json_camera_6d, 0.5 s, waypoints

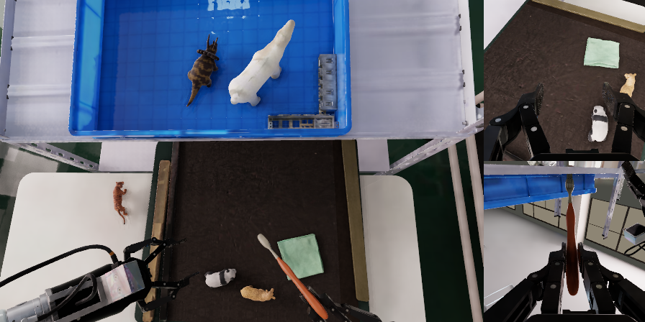R 111 222 498, -69 -71 15, -72 70 -1, 13. L -107 195 615, 77 -18 61, 41 88 -25, 65. Camera 895, -10 -23 -97
{"right": {"position": [0.111, 0.222, 0.498], "rotation": [0.098, 0.117, 0.988, -0.717, 0.697, -0.012], "gripper": 0.013}, "left": {"position": [-0.107, 0.195, 0.615], "rotation": [0.493, -0.446, -0.747, 0.409, 0.877, -0.253], "gripper": 0.065}}

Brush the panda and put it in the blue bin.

{"right": {"position": [0.111, 0.222, 0.498], "rotation": [0.099, 0.119, 0.988, -0.718, 0.696, -0.012], "gripper": 0.000}, "left": {"position": [-0.112, 0.256, 0.652], "rotation": [0.520, -0.419, -0.744, 0.361, 0.898, -0.253], "gripper": 0.065}}
